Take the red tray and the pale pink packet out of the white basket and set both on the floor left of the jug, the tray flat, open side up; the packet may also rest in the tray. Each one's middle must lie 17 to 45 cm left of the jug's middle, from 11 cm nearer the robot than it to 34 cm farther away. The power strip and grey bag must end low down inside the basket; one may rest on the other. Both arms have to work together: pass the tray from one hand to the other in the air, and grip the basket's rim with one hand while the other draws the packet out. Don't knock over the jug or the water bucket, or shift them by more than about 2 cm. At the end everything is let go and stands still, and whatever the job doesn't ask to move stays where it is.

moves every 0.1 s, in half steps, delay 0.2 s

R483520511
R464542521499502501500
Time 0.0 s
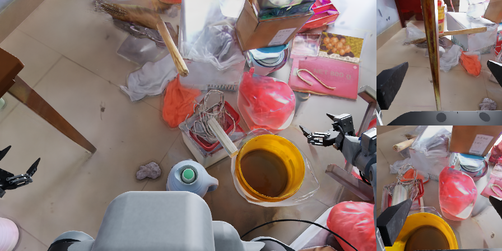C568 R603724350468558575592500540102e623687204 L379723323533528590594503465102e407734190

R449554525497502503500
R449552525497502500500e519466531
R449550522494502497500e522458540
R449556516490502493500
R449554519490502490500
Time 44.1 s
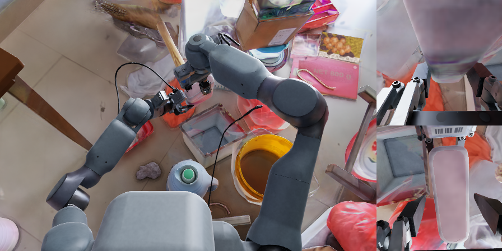C568 R515759397503599516453487587068e572653324 L508788398565560547550512414042e410743286

R528500443496510504500
R538508436496512504500 L476504487
R535516436496512504500 L451510475499498499490
R537522431494512503500 L434516466497496500490
R538520433494512503500 L441512465497496500490
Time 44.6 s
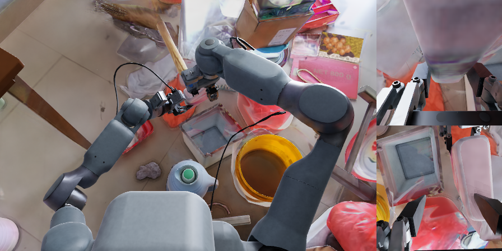C568 R521757388501599514461488591068e582650319 L504789397565560547551512415042e407743285

R537520434496510504500 L445508464499496499490
R537520434496512504500 L444510465
R538522433493512504500e542488465 L443516464499496499490
R537520434494512503500e539484465 L444516462497496500490
R542520437497512503500 L446516461497496500490
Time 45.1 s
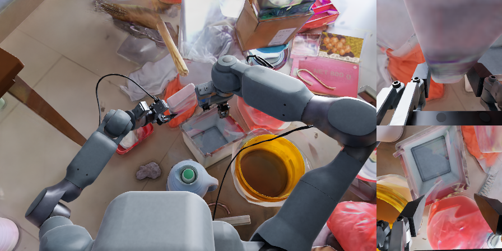C568 R531761373499599510473490596068e596651311 L488793388563561548554510417042e396742274

R539520434496512504500 L445514464
R539520431493512504500e540494458 L446516461499496499490
R537520434496512504500e535488458 L447520459497494500490
R541520436496512504500 L448520458
R539520431494512503500 L450520457499496499490
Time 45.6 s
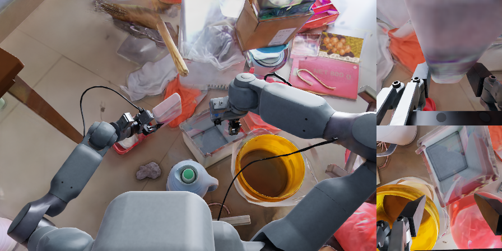C568 R541765358496600507485493599068e607650301 L473798379560563549557509418042e387740262

R537520434494512503500 L448522458
R532520433496512504500e532494452 L450524457497496500490
R531520431496512504500e529488450 L450524457497496500490
R531520428496510504500 L451524455497496500490
R525524428496508504500 L453528454497496500490
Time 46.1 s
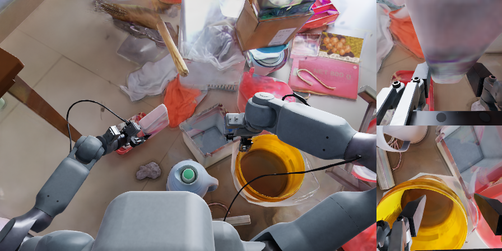C568 R552770342494600504498496600068e617650288 L459805367558564550560507421042e379735249

R521526427496506504500e526502452 L456528454497496500490
R511524425e519496456 L454528453497496500490
R510524424497500503500 L454528453497496500490
R503526422 L456530451497494500490e489484457
R499528424499500504500 L457532453499494499490e492486457
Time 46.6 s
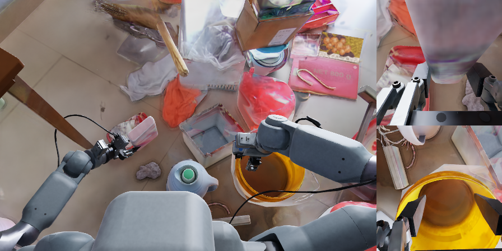C568 R557775327491600503503498600068e623651277 L448811357557565551563506422042e374730240

R490528423499496504500e510500470 L458534451499496499490
R487528423499494504500e505492479 L454536450496496499490
R484528423499492504500 L454536450496494501490
R482530423499492504500 L456536451496494501490
R479534426499492504500e500502503 L460536450
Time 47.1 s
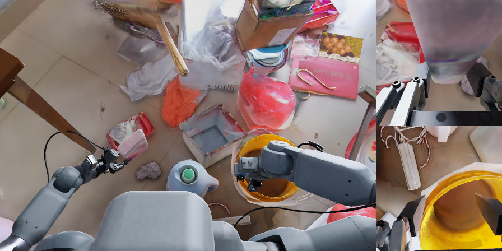C568 R557782309489599503500497600068e627653269 L436820344555566552566504425042e371725230

R480538428499494504500e494498517 L456536451497496500490
R484544429499494501500 L454536450497494500490
R484550432499494501500 L454536450497494500490e502490470
R486554436497494503500 L454538450496494501490e503492472
R488556445497496503500e483522555 L454536450497496500490
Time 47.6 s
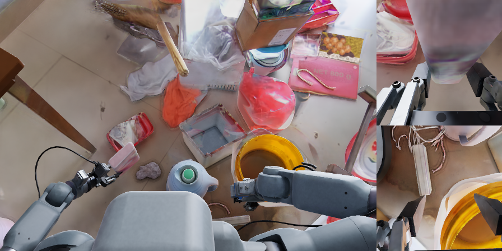C568 R554791296487599504496496600068e627656270 L427827333553567552568503427042e370721225

R490560452e478524566 L457538450497496500490
R495564452497496500500 L456542451496494501490
R494568459 L465542461
R494570467 L475542471
R495566474e471548556 L488538484
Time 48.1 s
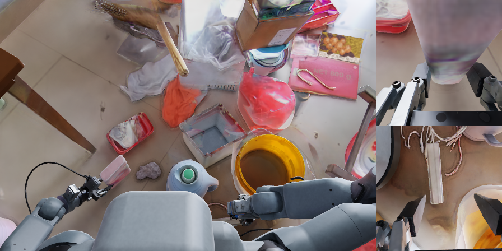C568 R552806285486599503492496600068e623664282 L417836321551568552570502429042e370720219

R498556477e468536556 L494530494
R500544483 L496520501
R502526484 L497512500
R497520491e477510534 L499512499
R494520491e468510542 L501510501
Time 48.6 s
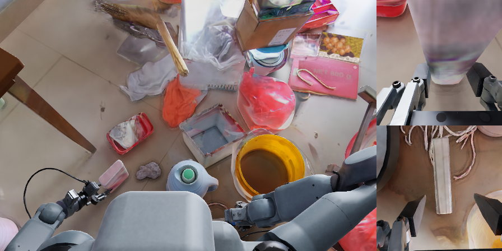C568 R552820280486599503492496600068e617674293 L414844318551569552571502430042e373723219

R500522489 L500510500
R502518484 L500508500
R499514490e475508529 L501508499e509510497
R496512493e468504536 L501506499
R502510493 L500506500
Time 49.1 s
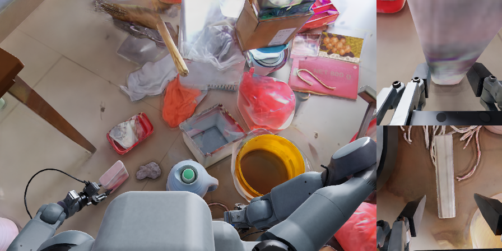C568 R551824279486599503492496600068e613677299 L414846318551569552571502430042e374725220

R503510492 L496506499
R499512490e477508522 L496508499
R497508491e471504528 L497508497
R500502492 L497506497
R502500493 L499506496
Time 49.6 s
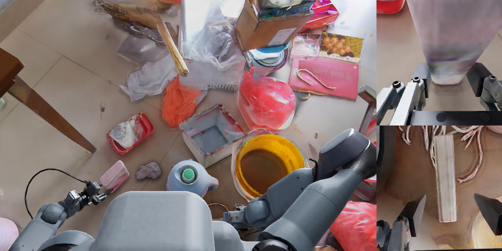C568 R551827279486599503492496600068e607678304 L415847319551568553571502429042e376727220

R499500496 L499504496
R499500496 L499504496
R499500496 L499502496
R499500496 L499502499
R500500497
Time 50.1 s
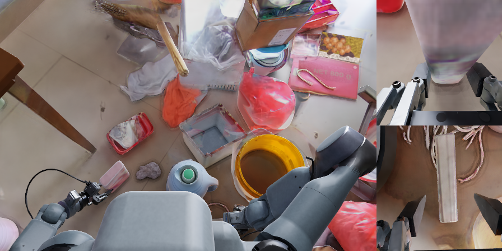C568 R551827278486599502492496600068e605680307 L415847318551568553571502430042e375726220

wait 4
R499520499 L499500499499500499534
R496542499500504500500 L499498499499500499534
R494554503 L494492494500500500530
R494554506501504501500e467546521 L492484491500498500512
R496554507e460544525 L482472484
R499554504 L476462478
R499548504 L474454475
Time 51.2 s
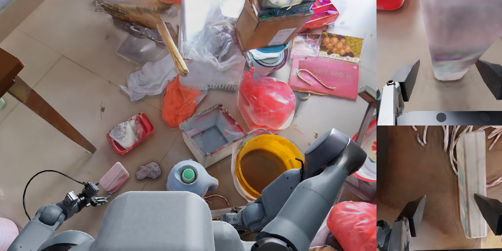C568 R549839278485599503495496600068e600689309 L413845316551569552572501430075e373722218

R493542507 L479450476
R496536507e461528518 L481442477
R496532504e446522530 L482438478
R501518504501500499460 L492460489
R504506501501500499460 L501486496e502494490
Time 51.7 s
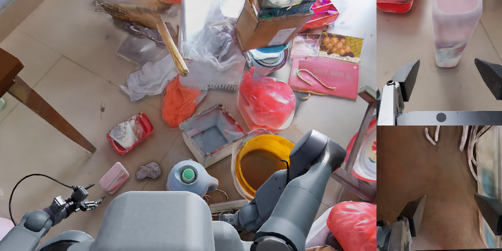C568 R548849278485599503495496600068e594697312 L405832310550569552572501431075e367711215

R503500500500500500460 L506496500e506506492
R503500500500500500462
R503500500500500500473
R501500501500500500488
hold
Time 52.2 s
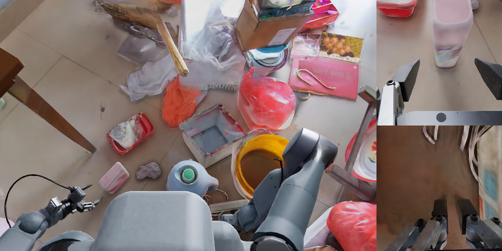C568 R548850278485599503495496600007e590698314 L405831309551568553572501430075e366708213

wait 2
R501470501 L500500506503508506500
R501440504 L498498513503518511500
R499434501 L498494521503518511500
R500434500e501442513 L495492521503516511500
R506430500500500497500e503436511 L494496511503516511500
